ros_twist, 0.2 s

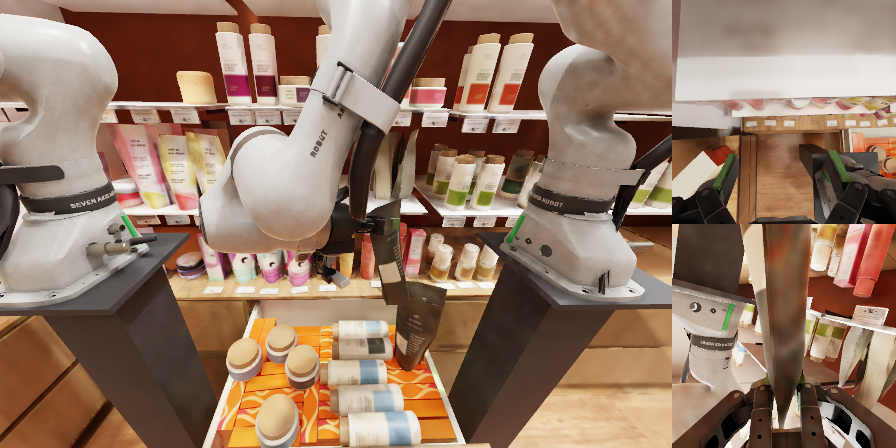R 14 -129 623, 45 -86 -23, 82 50 -27, 23. L 137 683 956, 49 -1 -87, 1 -100 2, 91. Camera -427 -3 851, 89 -3 -46, -2 -100 1

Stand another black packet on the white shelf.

right_twist: {linear: {x: 0.141, y: 0.031, z: 0.164}, angular: {x: -0.19, y: 0.34, z: 0.59}}
right_gripper: {position: 0.000}
left_twist: {linear: {x: 0.000, y: 0.000, z: 0.000}, angular: {x: 0.00, y: 0.00, z: 0.00}}
left_gripper: {position: 0.091}
